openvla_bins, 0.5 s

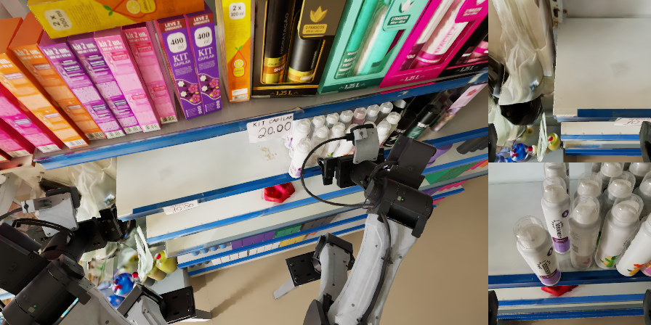R 239 -12 607, -20 -37 91, 97 -17 15, 98. L -338 113 524, -22 -36 90, 96 -23 15, 98. Camera 707, 0 -54 -84

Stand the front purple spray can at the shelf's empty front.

114 145 171 161 119 119 163 100 125 111 128 129 128 255
